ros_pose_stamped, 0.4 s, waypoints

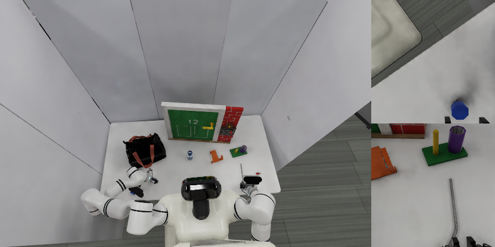R 189 -321 45, 50 -4 -87, -7 -100 0, 16. L 251 267 67, 17 -12 -98, 59 81 0, 44. Camera -85 50 1371, 49 -1 -87, -6 -100 -2
right_pose: {position: {x: 0.1888, y: -0.3210, z: 0.0447}, orientation: {x: 0.965, y: -0.035, z: 0.258, w: 0.010}}
right_gripper: {position: 0.0157}
left_pose: {position: {x: 0.2514, y: 0.2667, z: 0.0670}, orientation: {x: 0.307, y: 0.946, z: -0.031, w: 0.100}}
left_gripper: {position: 0.0445}

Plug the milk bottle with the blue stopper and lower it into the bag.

right_pose: {position: {x: 0.1887, y: -0.3212, z: 0.0446}, orientation: {x: 0.965, y: -0.034, z: 0.259, w: 0.010}}
right_gripper: {position: 0.0159}
left_pose: {position: {x: 0.2516, y: 0.2663, z: 0.0293}, orientation: {x: 0.294, y: 0.950, z: -0.029, w: 0.097}}
left_gripper: {position: 0.0437}
